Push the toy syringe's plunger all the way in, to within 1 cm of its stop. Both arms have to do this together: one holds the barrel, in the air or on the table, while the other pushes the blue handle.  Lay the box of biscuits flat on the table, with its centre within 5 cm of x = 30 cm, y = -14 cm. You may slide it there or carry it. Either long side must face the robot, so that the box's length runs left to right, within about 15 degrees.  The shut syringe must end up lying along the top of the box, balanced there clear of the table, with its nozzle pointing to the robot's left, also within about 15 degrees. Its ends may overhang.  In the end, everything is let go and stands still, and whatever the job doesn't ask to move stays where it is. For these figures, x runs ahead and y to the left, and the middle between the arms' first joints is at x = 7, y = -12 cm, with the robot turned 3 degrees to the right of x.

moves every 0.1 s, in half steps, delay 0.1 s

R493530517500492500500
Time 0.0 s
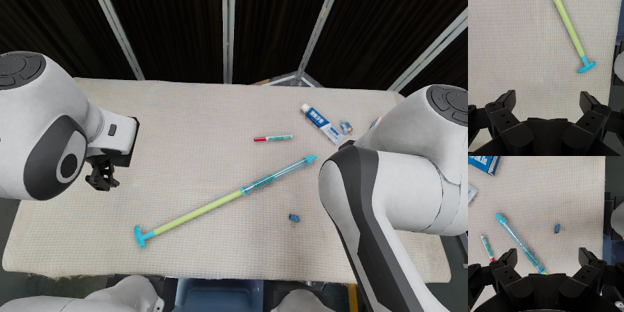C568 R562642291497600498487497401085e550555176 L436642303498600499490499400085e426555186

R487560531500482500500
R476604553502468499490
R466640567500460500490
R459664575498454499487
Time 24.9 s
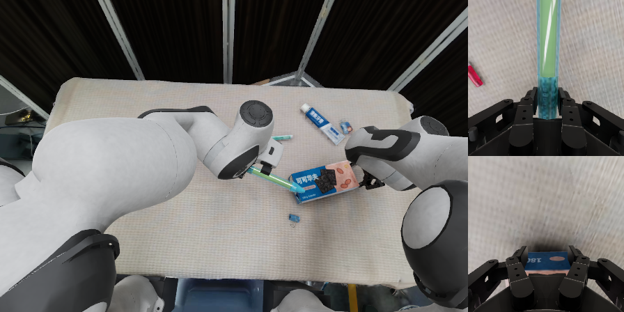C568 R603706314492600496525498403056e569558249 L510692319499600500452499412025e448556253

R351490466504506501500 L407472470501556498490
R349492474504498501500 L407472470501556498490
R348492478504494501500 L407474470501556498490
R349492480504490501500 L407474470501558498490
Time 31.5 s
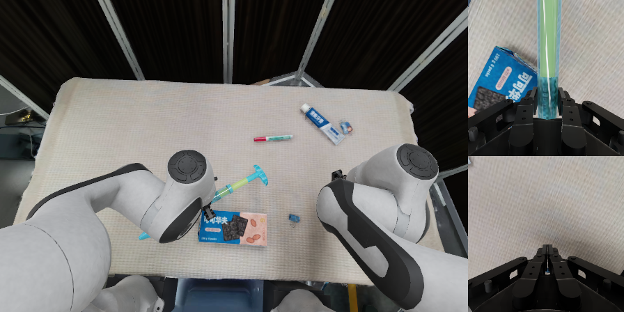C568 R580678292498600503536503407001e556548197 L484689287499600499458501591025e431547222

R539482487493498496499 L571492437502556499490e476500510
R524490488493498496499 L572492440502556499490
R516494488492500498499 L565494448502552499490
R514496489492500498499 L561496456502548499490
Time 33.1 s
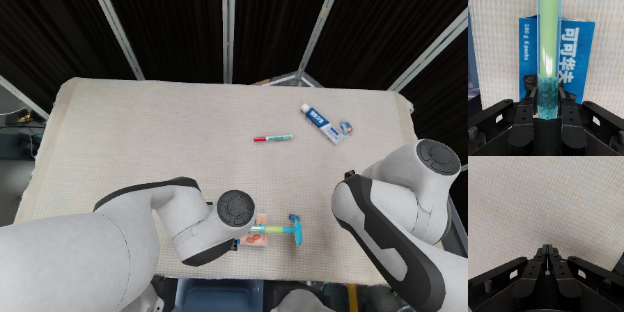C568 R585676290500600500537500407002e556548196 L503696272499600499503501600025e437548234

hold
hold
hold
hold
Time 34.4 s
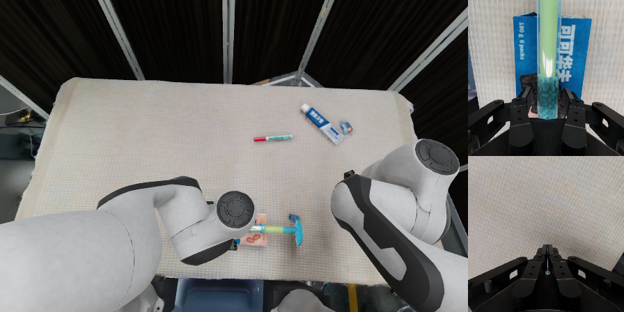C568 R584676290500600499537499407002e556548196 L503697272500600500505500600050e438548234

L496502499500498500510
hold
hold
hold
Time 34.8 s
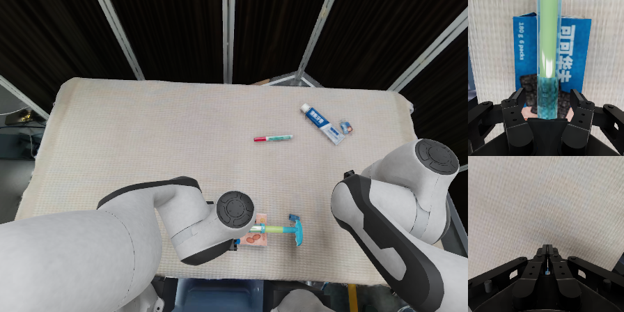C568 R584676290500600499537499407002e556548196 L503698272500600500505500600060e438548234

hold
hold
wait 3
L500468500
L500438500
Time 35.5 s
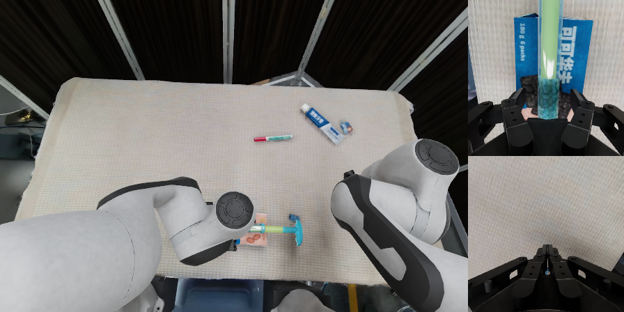C568 R584676290500600499537499407002e556548196 L502697272499600501505499600060e434548234

L501402498
L502372499
L502366499
L499372498e341522501
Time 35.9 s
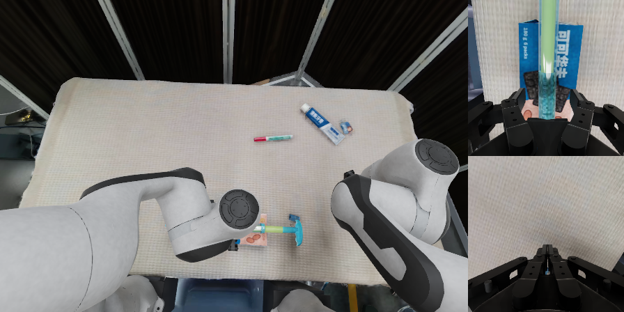C568 R584676290500600499537499407002e556548196 L503684273499600501504499600060e422549234

L495398494e371524508
L494422492
L495450488
L495470488
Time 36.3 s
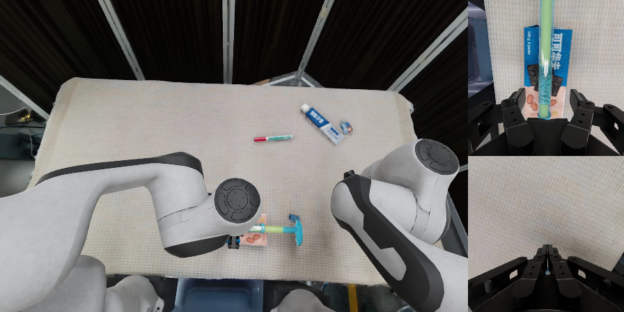C568 R584676290500600499537499407002e556548196 L503674273501600501504499600060e410550234

L496482493
L496486493
L495488494
L495488494
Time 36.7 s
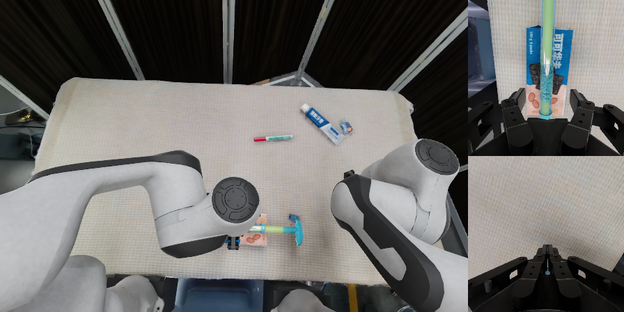C568 R584676290500600500537500407002e556548196 L503673273501600501504499600060e407551234

L499488496
L501488498
L500492500
hold
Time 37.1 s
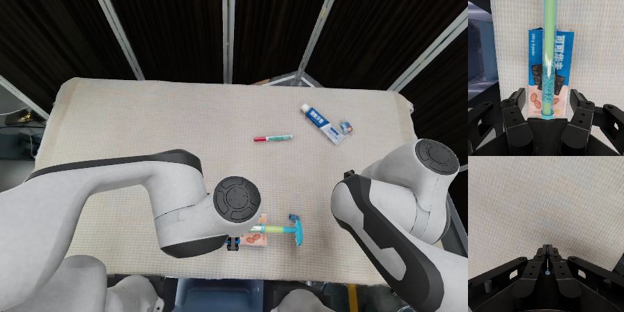C568 R584676290500600500537500407002e556548196 L503672272500600500504500600060e406551234

hold
hold
hold
hold
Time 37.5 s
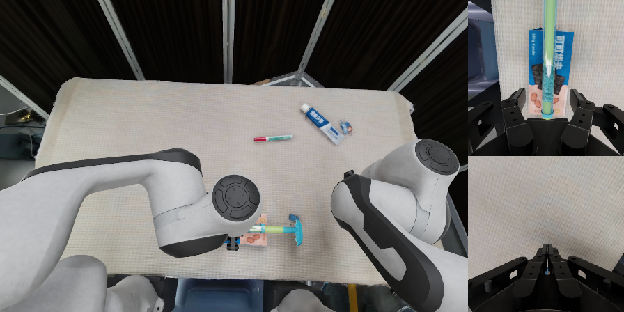C568 R584676290500600500537500407002e556548196 L503671272500600500504500600060e405552234

hold
hold
hold
hold
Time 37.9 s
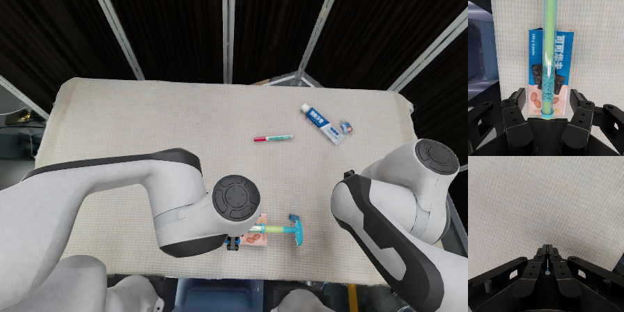C568 R584676290500600500537500407002e556548196 L503671272500600500504500600060e405552234

hold
hold
hold
hold
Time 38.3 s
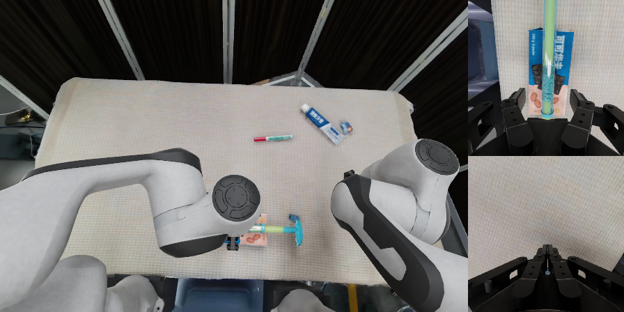C568 R584676290500600500537500407002e556548196 L503671272500600500504500600060e405552234

hold
hold
hold
hold
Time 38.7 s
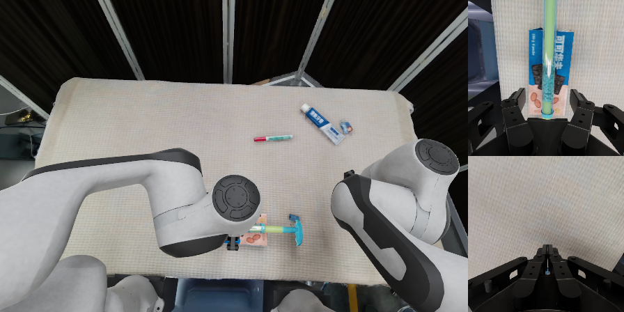C568 R584676290500600500537500407002e556548196 L503671272500600500504500600060e405552234

done
